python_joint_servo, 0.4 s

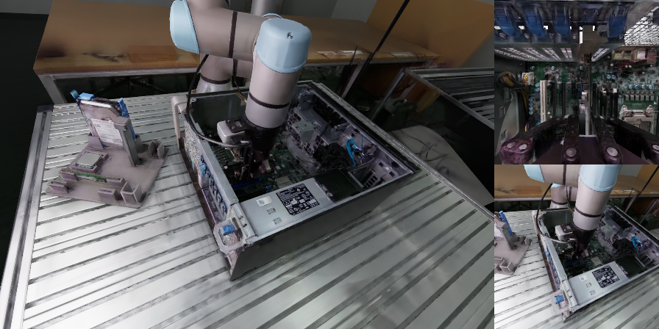R joints 64 -85 124 -129 -91 -117, 455 -79 73, -1 0 -100, -100 -1 1, 17. Camera 731 -287 470, -56 40 -73, 43 89 15
arm.servo_j([1.110, -1.482, 2.161, -2.256, -1.580, -2.038])
arm.gripper.move(0.017)

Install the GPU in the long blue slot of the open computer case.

arm.servo_j([1.110, -1.473, 2.165, -2.269, -1.580, -2.039])
arm.gripper.move(0.000)
